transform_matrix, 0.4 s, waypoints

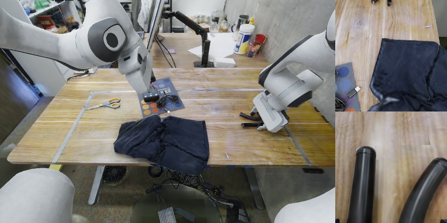R 512 -400 19, 0 42 -91, 100 0 0, 78. L 480 87 270, 0 -40 -92, -100 0 0, 48. Camera 11 24 616, 69 1 -73, 0 -100 -2
right matrix: 0.002 1.000 0.002 0.512 0.906 -0.003 0.423 -0.400 0.423 0.001 -0.906 0.019; gripper: 0.078
left matrix: 0.000 -1.000 -0.001 0.480 -0.919 0.000 -0.395 0.087 0.395 0.001 -0.919 0.270; gripper: 0.048

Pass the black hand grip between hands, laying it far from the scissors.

right matrix: 0.002 1.000 -0.002 0.492 0.906 -0.001 0.424 -0.431 0.424 -0.003 -0.906 0.111
left matrix: 0.000 -1.000 -0.001 0.480 -0.920 0.000 -0.392 0.088 0.392 0.001 -0.920 0.270; gripper: 0.050
